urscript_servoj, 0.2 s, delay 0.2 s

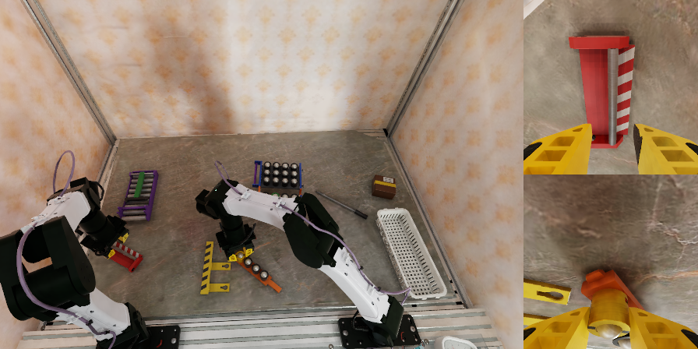R joints 55 141 120 -83 -9 35, 215 52 32, -28 -11 -95, 33 -95 2, 27. L joints 27 93 57 -55 0 -38, 245 411 61, 1 0 -100, 88 -47 1, 32. Camera -119 16 833, 62 -4 -78, -5 -100 2
servoj([0.9554, 2.4685, 2.0948, -1.4538, -0.1613, 0.6125]) # right
rq_move(180) # right
servoj([0.4709, 1.6186, 1.0006, -0.9513, 0.0048, -0.6643]) # left
rq_move(166) # left

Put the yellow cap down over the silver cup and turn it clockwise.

servoj([0.9554, 2.4664, 2.0913, -1.4508, -0.1613, 0.6126]) # right
rq_move(138) # right
rq_move(168) # left
